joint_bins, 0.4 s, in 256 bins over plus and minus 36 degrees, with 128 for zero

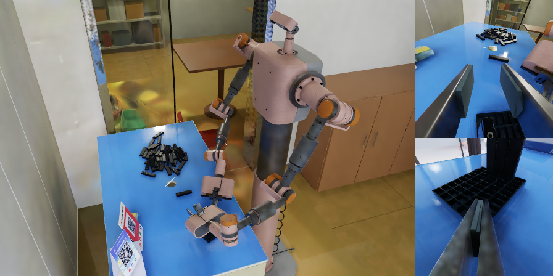R joints 132 -108 -155 -43 48 13 -17, 444 264 26, 46 80 -40, 87 -50 0, 0. L joints -115 -87 71 -73 -65 101 78, 550 297 108, 18 -93 -33, -96 -24 14, 29. Camera 825 1243 1141, -28 -78 -56, -94 34 0

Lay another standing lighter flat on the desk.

128 128 128 128 128 128 128 0 140 130 84 111 131 145 157 98
